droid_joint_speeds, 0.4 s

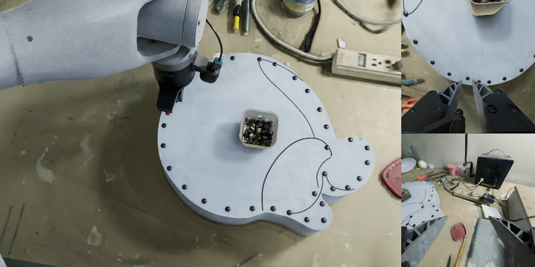R joints 12 34 -11 -119 65 33 31, 354 -414 210, 77 27 -58, 35 -94 4, 82. L joints 157 59 -151 -92 -38 47 -66, 425 104 132, 0 0 -100, -100 5 0, 21. Camera 118 4 852, 31 5 -95, 16 -99 0

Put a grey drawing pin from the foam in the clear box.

[0.00, 0.00, 0.00, 0.00, 0.00, 0.00, 0.00, 0.01, -0.06, 0.06, 0.14, 0.00, -0.17, -0.05, 0.15, 0.75]
